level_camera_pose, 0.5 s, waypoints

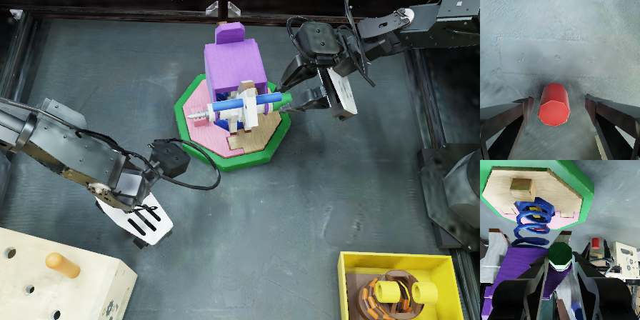R 94 560 384, -73 67 -11, 23 9 -97, 26. L -146 679 197, 2 100 0, 75 -2 -66, 49. Camera 699, 4 90 44, 100 -5 0
R524640346427567489523509403026 L464670299502600500575498434049

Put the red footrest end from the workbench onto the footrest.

R524640346427567489523509403000 L458672302494600501577505436050
